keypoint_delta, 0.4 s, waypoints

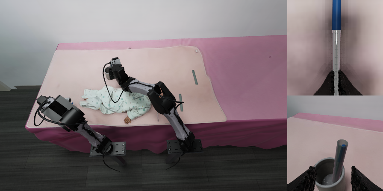R -211 779 679, -46 28 84, 89 12 45, 42. L -498 925 398, -2 97 25, 100 1 5, 7. Camera 941, 0 86 51, 100 0 0

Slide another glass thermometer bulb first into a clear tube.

R500503500505505502497503498 L500499498495502491507502492
